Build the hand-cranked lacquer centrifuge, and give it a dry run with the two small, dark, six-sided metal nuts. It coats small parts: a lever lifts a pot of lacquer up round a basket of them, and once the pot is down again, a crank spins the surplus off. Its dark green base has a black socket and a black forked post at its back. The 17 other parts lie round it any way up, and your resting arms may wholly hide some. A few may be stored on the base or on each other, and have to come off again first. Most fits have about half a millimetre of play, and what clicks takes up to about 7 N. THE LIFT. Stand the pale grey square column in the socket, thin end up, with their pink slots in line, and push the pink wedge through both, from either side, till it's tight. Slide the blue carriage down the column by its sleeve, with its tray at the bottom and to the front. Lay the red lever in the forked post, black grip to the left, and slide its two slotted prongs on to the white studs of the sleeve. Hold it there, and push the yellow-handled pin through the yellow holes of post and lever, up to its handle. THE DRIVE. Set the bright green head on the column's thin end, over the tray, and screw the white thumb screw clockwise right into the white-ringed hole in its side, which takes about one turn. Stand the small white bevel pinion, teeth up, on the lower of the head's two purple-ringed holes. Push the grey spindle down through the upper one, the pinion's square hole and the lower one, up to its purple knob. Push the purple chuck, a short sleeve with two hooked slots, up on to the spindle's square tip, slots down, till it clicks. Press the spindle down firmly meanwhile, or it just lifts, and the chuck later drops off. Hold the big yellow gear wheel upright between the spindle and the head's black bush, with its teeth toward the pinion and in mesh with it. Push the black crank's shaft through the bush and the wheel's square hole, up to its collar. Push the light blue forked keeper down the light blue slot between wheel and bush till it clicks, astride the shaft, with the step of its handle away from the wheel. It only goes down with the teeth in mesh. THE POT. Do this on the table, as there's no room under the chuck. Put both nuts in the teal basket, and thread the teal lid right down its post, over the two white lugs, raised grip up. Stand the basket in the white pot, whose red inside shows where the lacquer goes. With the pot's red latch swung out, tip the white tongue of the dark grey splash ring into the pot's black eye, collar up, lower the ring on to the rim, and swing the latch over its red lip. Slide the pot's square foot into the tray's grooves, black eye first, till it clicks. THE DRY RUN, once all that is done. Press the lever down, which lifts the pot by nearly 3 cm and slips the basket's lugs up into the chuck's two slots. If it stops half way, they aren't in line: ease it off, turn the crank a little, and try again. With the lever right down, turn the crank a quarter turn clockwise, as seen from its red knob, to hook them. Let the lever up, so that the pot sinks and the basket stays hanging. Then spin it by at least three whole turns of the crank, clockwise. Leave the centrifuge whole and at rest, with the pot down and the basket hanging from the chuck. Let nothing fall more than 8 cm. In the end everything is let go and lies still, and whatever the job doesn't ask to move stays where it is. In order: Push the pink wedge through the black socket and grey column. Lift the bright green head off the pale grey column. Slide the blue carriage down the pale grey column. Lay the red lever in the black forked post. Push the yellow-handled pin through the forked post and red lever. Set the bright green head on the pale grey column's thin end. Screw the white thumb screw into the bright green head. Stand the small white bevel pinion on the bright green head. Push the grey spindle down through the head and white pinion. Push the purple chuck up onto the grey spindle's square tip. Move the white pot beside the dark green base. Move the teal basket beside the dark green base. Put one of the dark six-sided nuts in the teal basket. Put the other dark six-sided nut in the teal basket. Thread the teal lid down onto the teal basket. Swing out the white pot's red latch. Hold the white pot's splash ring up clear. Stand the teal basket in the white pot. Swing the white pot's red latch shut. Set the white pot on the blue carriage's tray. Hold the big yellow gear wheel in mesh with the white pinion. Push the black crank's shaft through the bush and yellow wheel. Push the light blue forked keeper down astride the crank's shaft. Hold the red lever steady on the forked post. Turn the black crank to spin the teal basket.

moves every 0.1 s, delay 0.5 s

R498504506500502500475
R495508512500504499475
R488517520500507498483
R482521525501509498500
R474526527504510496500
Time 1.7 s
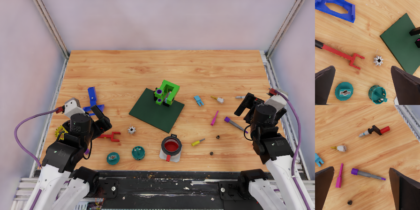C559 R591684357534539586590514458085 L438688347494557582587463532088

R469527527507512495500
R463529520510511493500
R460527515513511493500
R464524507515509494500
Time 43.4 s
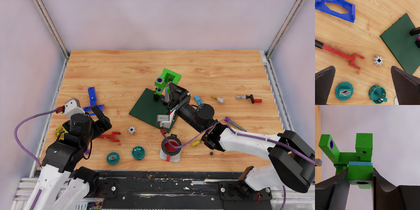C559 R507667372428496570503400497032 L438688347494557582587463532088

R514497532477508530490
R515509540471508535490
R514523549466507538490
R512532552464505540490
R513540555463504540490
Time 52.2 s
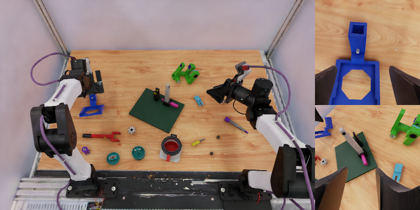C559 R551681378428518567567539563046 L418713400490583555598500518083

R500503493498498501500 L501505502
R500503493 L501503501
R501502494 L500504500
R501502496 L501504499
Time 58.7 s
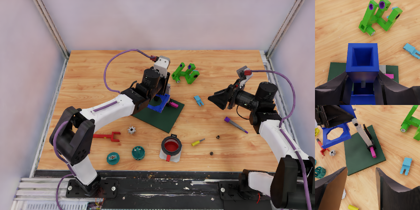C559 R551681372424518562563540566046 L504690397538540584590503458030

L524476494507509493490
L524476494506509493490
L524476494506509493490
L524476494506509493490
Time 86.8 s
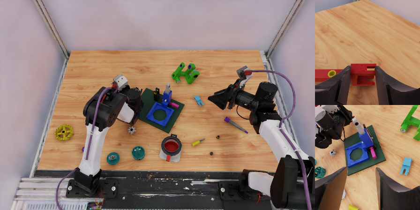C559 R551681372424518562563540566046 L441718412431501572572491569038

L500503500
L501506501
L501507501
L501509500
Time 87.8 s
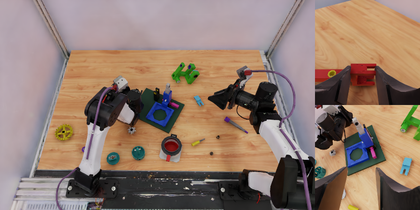C559 R551681372424518562563540566046 L441721412431501572572491569038

L501499501
hold
hold
hold
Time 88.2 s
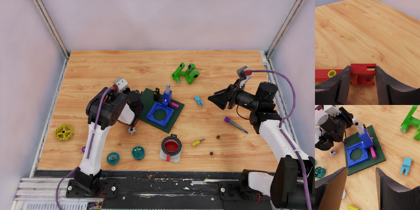C559 R551681372424518562563540566046 L441722412431501572572491569038

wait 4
L501499501500500500516
L500500501500500500516
L500500500500500500514
hold
hold
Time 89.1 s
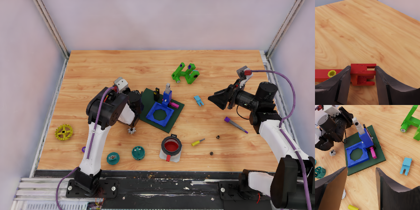C559 R551681372424518562563540566046 L441722412431501572572490569038

hold
hold
hold
hold
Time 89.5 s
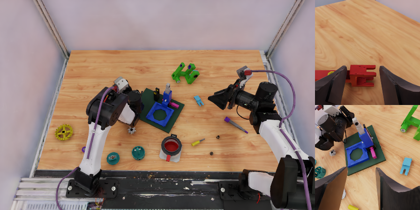C559 R551681372424518562563540566046 L441721412431501572572489569052

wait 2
L499493499499500501516
L499486499498500501516
L500472504495503503512
L501459509492506505500
L496456521483513511500
L492465530473519517500
L483481534463524522500
L478493533456528524500
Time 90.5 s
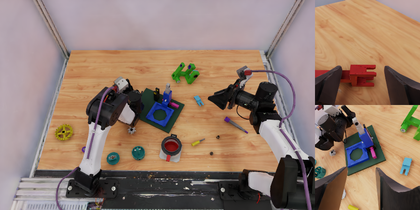C559 R551681372424518562563540566046 L441720412431502572572492569068

L479499522453532522500
L481498514453535519500
L482500500453537515500
L483502490454539511500
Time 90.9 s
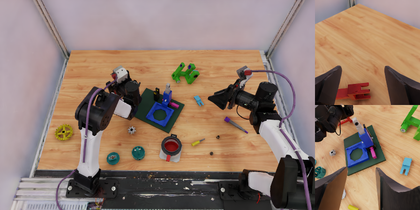C559 R551681372424518562563540566046 L439709419439507579579509561068

L485510474455542505500
L488515462455543500500
L494519450458544492500
L500518443462544486500
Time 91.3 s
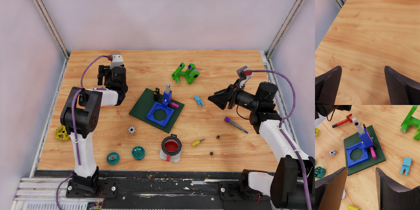C559 R551681372424518562563540566046 L430709426457532584586543527068

L507512438469541480500
L512504437474538476500
L517493443482533474500
L520485450488529473500
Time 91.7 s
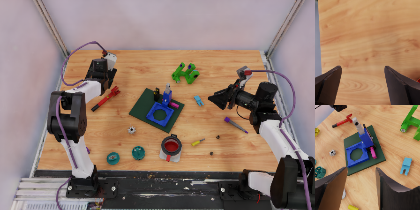C559 R551681372424518562563540566046 L422714418482566573585547478068

L517489462494521477500
L513496473498515482500
L512500484500510488500
L512506488500507491500
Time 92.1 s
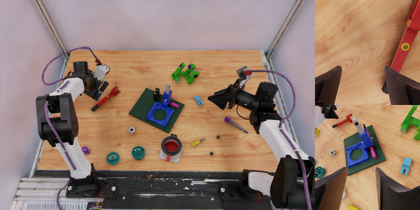C559 R551681372424518562563540566046 L419721399519586547578516439068

L511504490500505493500
L509501493500503494500
L507498496501503495500
L506497497501502495500
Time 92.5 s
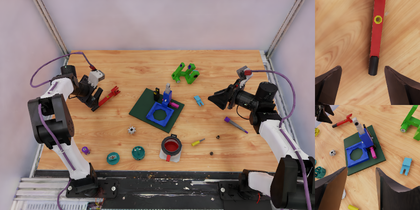C559 R551681372424518562563540566046 L420722393535584540572503430068

L506497497501502495500
L506497497501502495500
L505497497501502496500
L503498497501501497500
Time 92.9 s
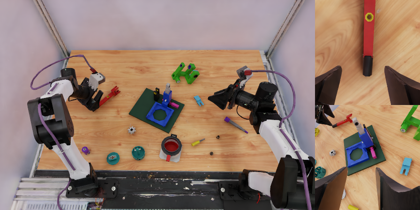C559 R551681372424518562563540566046 L421723391537584539571502429068

L502497498
L501497499
L500496501
L499496501
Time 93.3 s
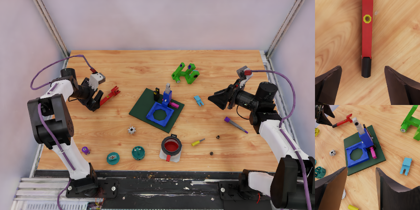C559 R551681372424518562563540566046 L422723391541583539570499428068

L499496501
L499497501
hold
hold
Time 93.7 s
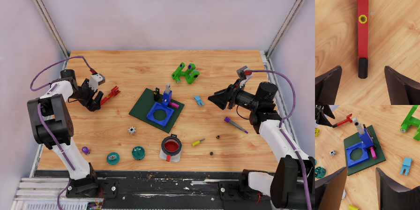C559 R551681372424518562563540566046 L423723390542582538569498428068

hold
hold
L501506501500501500483
L502511501500501500483
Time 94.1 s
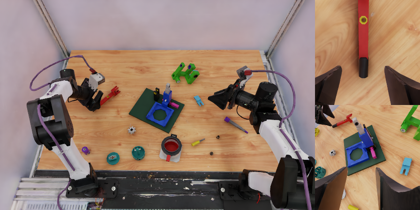C559 R551681372424518562563540566046 L423722391542582539569499428068

L503515501500501500487
L503519500
L503516501
L503517501
L503518501
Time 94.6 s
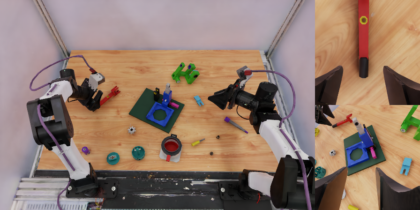C559 R551681372424518562563540566046 L423722391542582540569500428052

L503521500
L503522499497501500500
L503522499497501500500
L503522499
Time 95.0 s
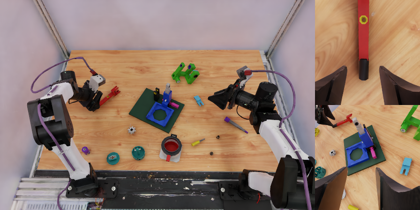C559 R551681372424518562563540566046 L423724391541581541569501428052

L502519499
L502517499
L502514499
L503513499
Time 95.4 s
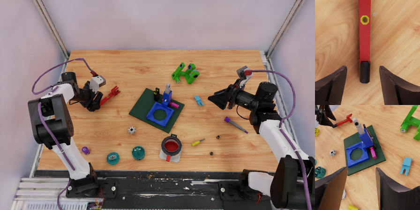C559 R551681372424518562563540566046 L423727391541581541569501428052

L503513498497500500500
L503513498497500500500
L502512497497500500500
L501508498
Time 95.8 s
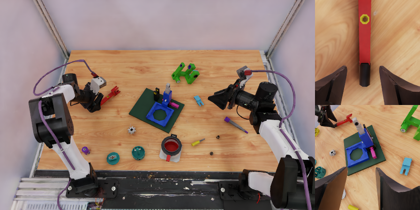C559 R551681372424518562563540566046 L423728391541581542569502428052

L501502499
hold
hold
L499499500500499500460
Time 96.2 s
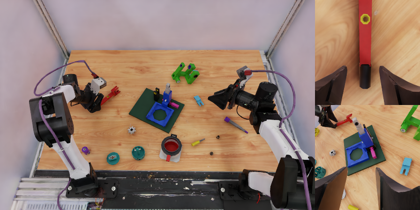C559 R551681372424518562563540566046 L423731391542581540569500428052

L499499500500499500460
L499499500500500500467
L499499500500500500489
L499499500500500500489
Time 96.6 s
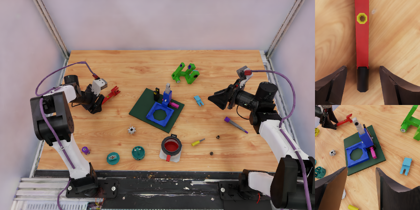C559 R551681372424518562563540566046 L423732391542582539569500428052

L499499500500500500489
hold
hold
hold
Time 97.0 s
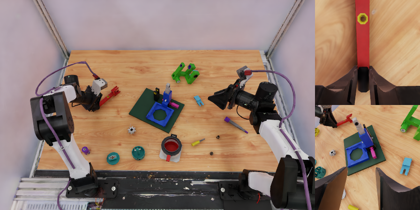C559 R551681372424518562563540566046 L423732391542582540569500428018

hold
L500489499499500500490
L499478498498499500490
L503464507504504501490
L506450518512509503490
L517446534526519506490
L529448544535527509490
L541452549542534510490
L548453552547537511490
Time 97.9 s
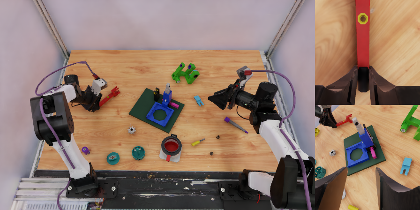C559 R551681372424518562563540566046 L423730390542583537569497428018

L551452548550538511490
L553447545552538511490
L557442540555537512490
L560438535557537512490
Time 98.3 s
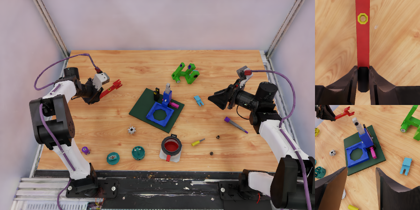C559 R551681372424518562563540566046 L429719399544577547553520418018

L562439524559535512490
L563438517560535511490
L560440507558532510490
L558439500557529509490
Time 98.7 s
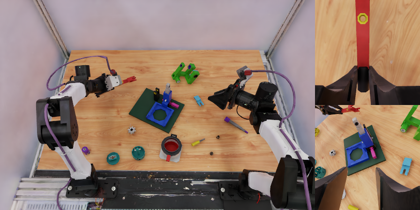C559 R551681372424518562563540566046 L443713410555561557520556420018

L551445493552525507490
L546451488547522506490
L536463487539518504490
L529473488533514503490
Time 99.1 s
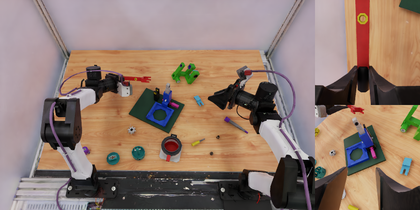C559 R551681372424518562563540566046 L461704415569541560491586451018

L518490492522510502490
L511501495514506501490
L506500498509504500490
L504497498507503499490
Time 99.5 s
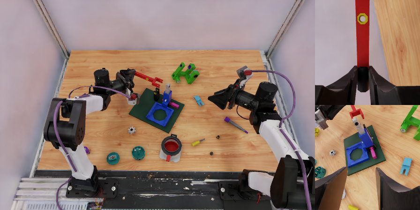C559 R551681372424518562563540566046 L474694412580523556478597492018

L504493498507503499490
L504492497506503499490
L504494497505503499490
L504496497504503499490
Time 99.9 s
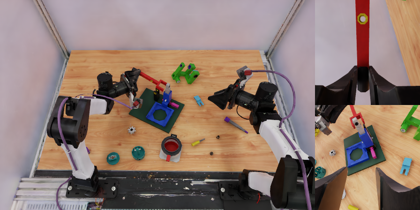C559 R551681372424518562563540566046 L478695411583517554476597506018

L503497498503502500490
L502498499
hold
hold
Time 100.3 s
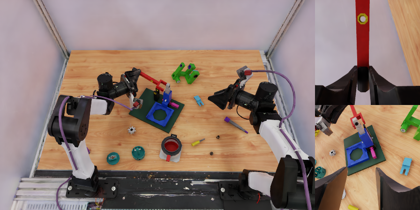C559 R551681372424518562563540566046 L478693411583515553477597509018

hold
hold
hold
hold
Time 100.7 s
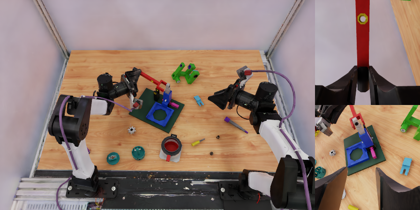C559 R551681372424518562563540566046 L479693410584514552477597512018

L500504500
L500507500
L500509499
L499511499
L499511499
L499510500
L499507501
L499504501
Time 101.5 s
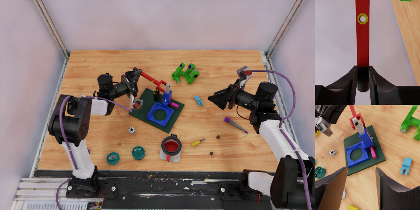C559 R551681372424518562563540566046 L479694410584514552477597512018

hold
hold
L499502500
L499502500
